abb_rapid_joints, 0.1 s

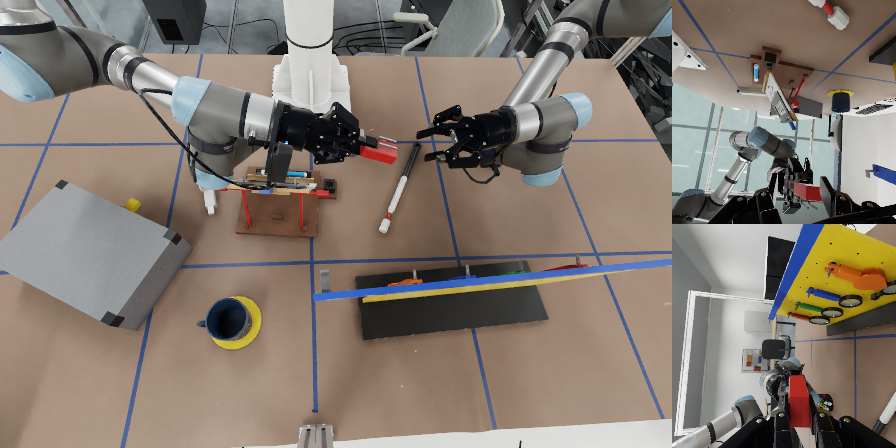R joints 37 -43 75 0 114 105, 488 102 343, 12 96 -25, 5 -25 -97, 23. L joints -46 -107 -80 -215 -118 146, 443 236 286, 14 -98 -17, 99 15 -8, 54. Camera 849 3 804, -41 7 -91, 6 100 5
T_ROB_R: MoveAbsJ [37.0,-42.6,75.0,0.2,114.4,105.2], vmax, fine, tool0;
T_ROB_R: g_MoveTo 22.7;
T_ROB_L: MoveAbsJ [-46.1,-106.8,-80.0,-215.0,-118.0,146.2], vmax, fine, tool0;
T_ROB_L: g_MoveTo 54.1;

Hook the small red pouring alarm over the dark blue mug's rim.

T_ROB_R: MoveAbsJ [41.6,-49.6,84.9,-21.6,116.4,110.1], vmax, fine, tool0;
T_ROB_R: g_MoveTo 0.2;
T_ROB_L: MoveAbsJ [-38.3,-90.2,-103.1,-179.7,-112.2,149.0], vmax, fine, tool0;
T_ROB_L: g_MoveTo 54.4;
